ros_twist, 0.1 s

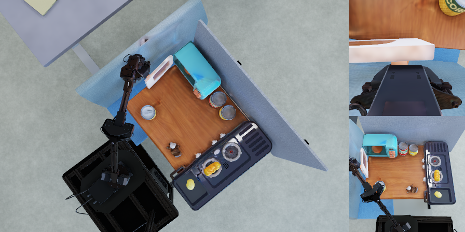R 372 263 91, -1 -11 -99, -100 -6 2, 37. Camera 322 -1 1112, 3 3 -100, 75 -66 0

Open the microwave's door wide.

twist: {linear: {x: 0.004, y: 0.034, z: 0.098}, angular: {x: 0.58, y: 0.00, z: -0.05}}
gripper: {position: 0.037}
